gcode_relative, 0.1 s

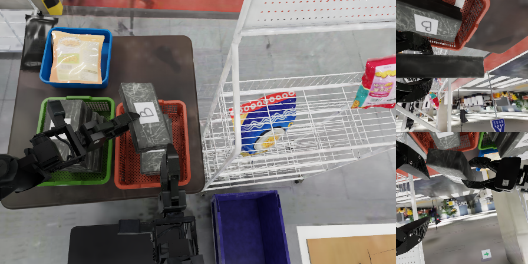R 353 -204 203, 99 6 -8, 9 -18 98, 80. L 469 -106 117, 48 -76 -44, 12 -44 89, 48. Camera 171 -218 867, 32 -10 -94, -5 -99 9

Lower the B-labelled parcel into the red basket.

T1 G91 G1 X-2.8 Y-10.0 Z1.7 A0.0 B0.0 C0.0 S79.3
T2 G91 G1 X-4.0 Y-3.9 Z-9.5 A1.0 B0.4 C-2.2 S5.3
